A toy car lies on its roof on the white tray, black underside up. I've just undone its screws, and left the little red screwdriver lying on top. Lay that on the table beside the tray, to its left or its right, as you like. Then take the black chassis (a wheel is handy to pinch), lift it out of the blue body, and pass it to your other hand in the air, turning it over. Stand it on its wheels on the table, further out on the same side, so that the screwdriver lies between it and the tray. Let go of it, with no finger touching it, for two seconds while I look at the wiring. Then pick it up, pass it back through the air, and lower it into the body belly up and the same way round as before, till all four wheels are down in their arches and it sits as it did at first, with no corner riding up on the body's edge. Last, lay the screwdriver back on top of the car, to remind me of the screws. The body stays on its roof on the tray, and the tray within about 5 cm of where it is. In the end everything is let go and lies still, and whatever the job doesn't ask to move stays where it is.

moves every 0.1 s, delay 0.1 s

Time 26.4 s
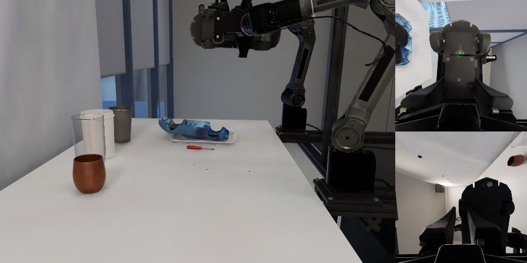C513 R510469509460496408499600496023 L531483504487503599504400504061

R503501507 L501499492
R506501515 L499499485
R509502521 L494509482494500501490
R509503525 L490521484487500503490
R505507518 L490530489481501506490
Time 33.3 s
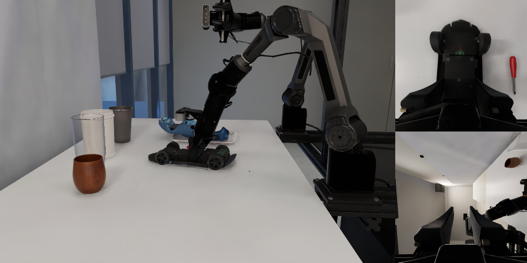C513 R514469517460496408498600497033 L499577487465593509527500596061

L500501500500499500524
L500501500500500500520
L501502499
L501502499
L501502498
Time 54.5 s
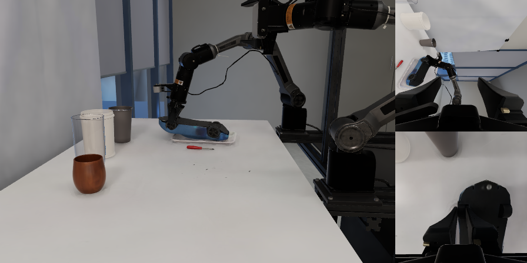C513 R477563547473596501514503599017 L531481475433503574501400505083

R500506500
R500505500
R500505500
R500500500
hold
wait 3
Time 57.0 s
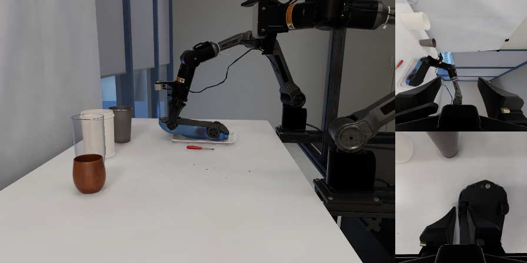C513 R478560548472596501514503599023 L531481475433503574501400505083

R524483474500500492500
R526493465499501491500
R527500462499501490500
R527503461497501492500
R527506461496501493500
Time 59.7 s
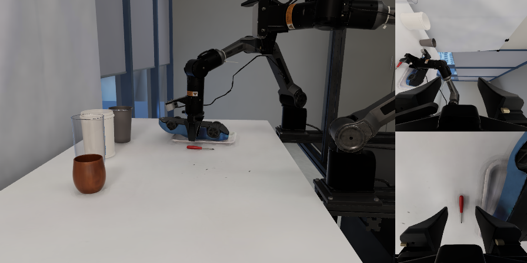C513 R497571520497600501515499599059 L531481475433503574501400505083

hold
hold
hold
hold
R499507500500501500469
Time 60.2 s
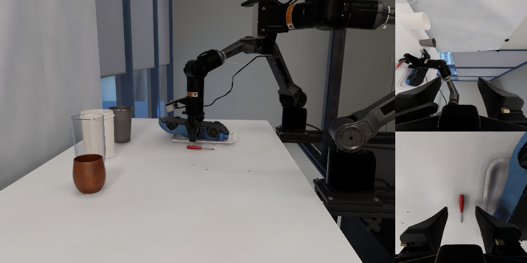C513 R498571520498600501515499599059 L531481475433503574501400505083

R499513500500502500469
R499515500500502500481
R499515501
R499513501
R500513500
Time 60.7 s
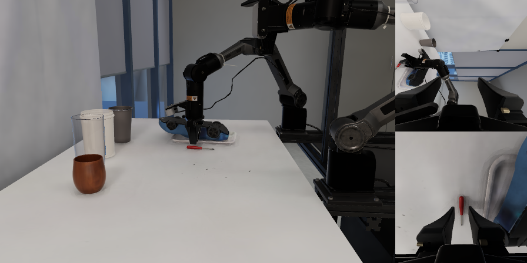C513 R498575520499600502516499599029 L531481475433503574501400505083

R500512500
R500513500
R500512501
R501509501
R501506501
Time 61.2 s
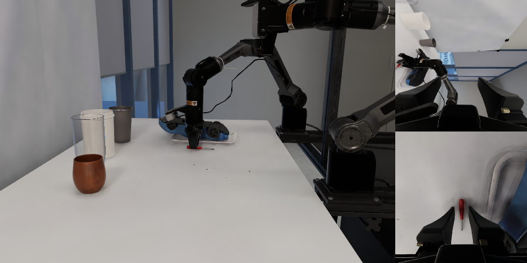C513 R498579520499600502517499599029 L531481475433503574501400505083

R500504500
R500503500
R500503500
R500502500
hold
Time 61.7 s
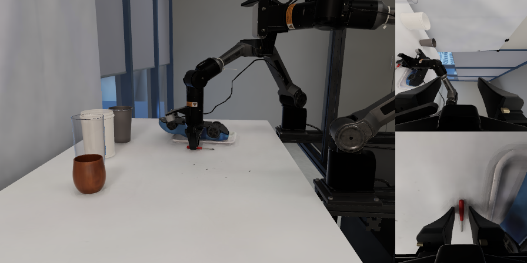C513 R498579520499600501517499599029 L531481475433503574501400505083

hold
hold
R500500500500501500477
R500500500501501500477
R500500500500501500489
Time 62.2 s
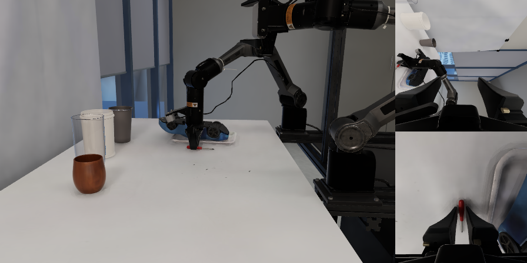C513 R498580520499600501518499598014 L531481475433503574501400505083

hold
hold
hold
R500478500
R500457500499499502490
R499438503497499507490
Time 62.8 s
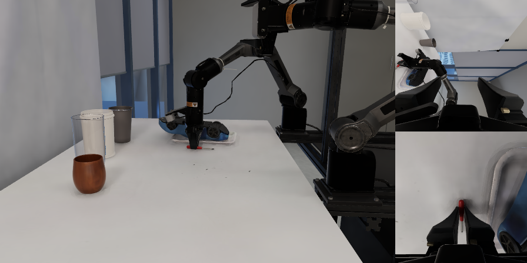C513 R498578520499600502518499598010 L531481475433503574501400505083

R498427506494499512490
R499441519496499511490
R501461534499499506490
R502477542502500502490
R502487546504500499490
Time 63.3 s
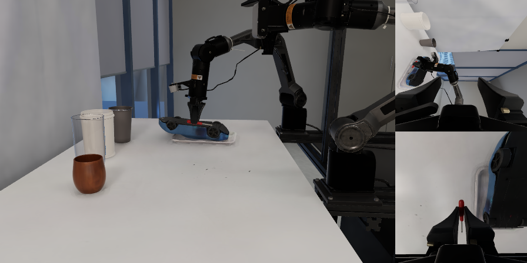C513 R498558525489599497518505598010 L531481475433503574501400505083

R502491548504499498490
R503494549504499497490
R503496550504499499490
R503496548502499501490
R502497544502498503490
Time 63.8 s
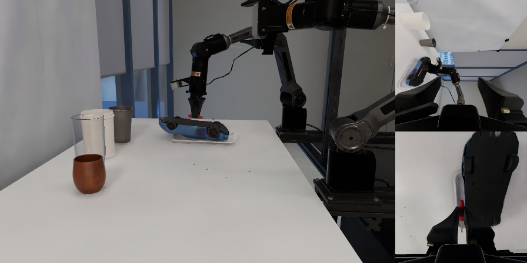C513 R499557542493600500518502598010 L531481475433503574501400505083

R499496534501498504490
R498501524500498505490
R498505518500499505490
R498507515500499504490
R497504511500499503490
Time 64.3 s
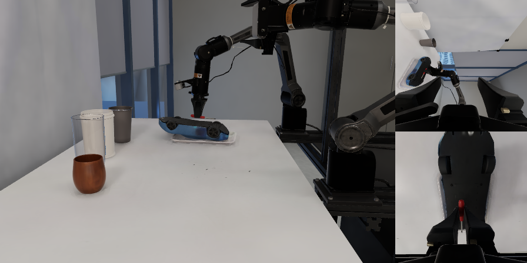C513 R501559553491600500517501599010 L531481475433503574501400505083

R496502508500499503490
R497502505
R497504504
R498505504
R498506504
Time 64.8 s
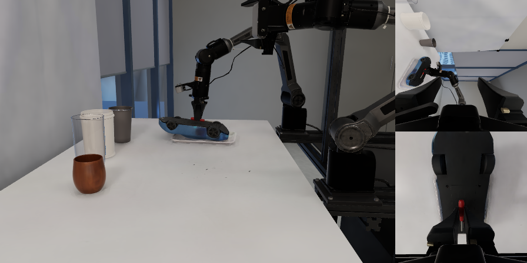C513 R501562555489599500516502599010 L531481475433503574501400505083

R498507504
R498505504
R498503504
R498501504
R498500504
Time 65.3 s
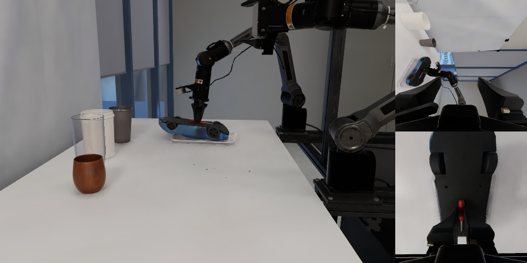C513 R501564555488599500516502599010 L531481475433503574501400505083

R499500503
R499500502
hold
hold
R500500501501500500516
R500500501501500500516
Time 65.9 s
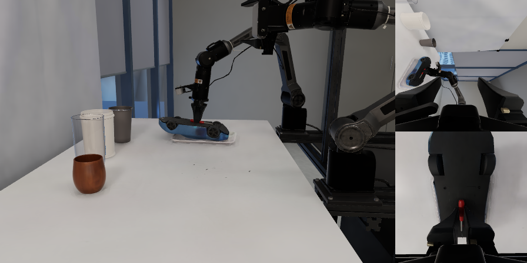C513 R500564555488599500516502599011 L531481475433503574501400505083

R500500501501500500513
hold
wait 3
R500486499
R501472499
R507457497499500504540
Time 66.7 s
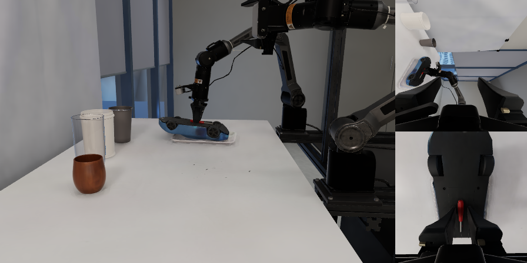C513 R500563556488599501516501599024 L531481475433503574501400505083

R515446496498500509540
R521441495497500513531
R527443494496500515512
R521463496497500510500
R513480497499500505500
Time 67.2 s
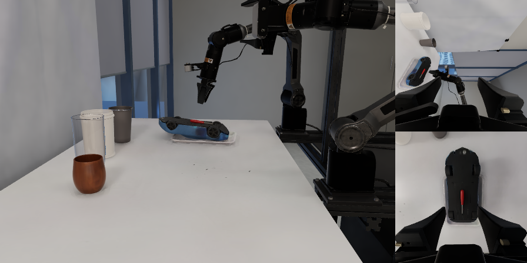C513 R506543555475597498516506599068 L531481475433503574501400505083

R505493498
R503497499
R503496499
R503496499
R502496499
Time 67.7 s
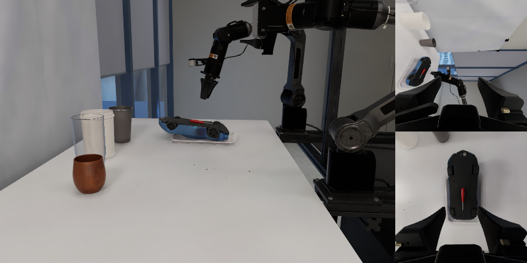C513 R507541554472596498516507598068 L531481475433503574501400505083

R502498500
hold
hold
hold
hold
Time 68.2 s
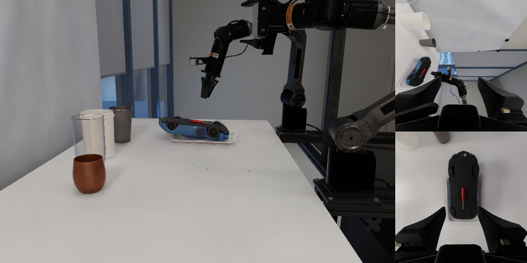C513 R508540554472596498516507599068 L531481475433503574501400505083

hold
hold
hold
hold
hold
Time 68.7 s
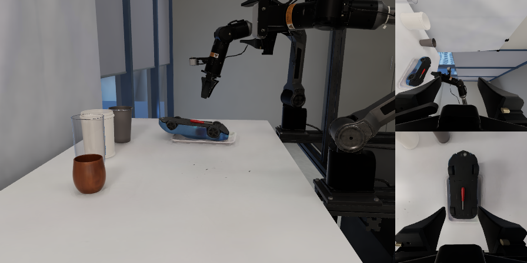C513 R508540554472596498516507599068 L531481475433503574501400505083

hold
hold
hold
hold
hold
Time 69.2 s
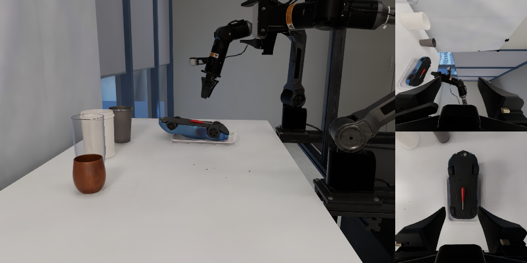C513 R508540554472596498516507599068 L531481475433503574501400505083

done
